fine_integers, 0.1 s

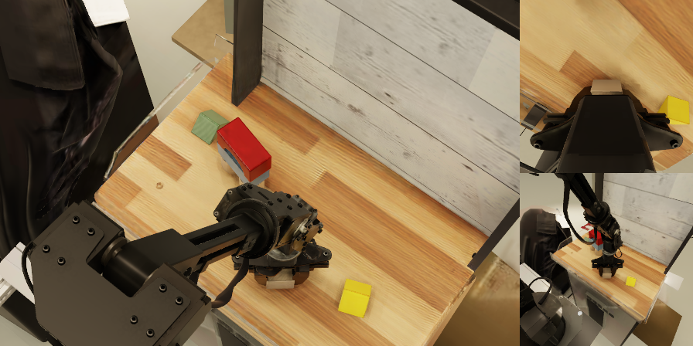R 227 -6 20, -1 0 -100, 64 -77 -1, 29. Camera 11 -147 849, 32 25 -91, 62 -79 0
22654,-640,1993,-29532,-10672,237,2936

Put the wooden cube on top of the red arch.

22684,-593,3908,-29507,-10728,223,0
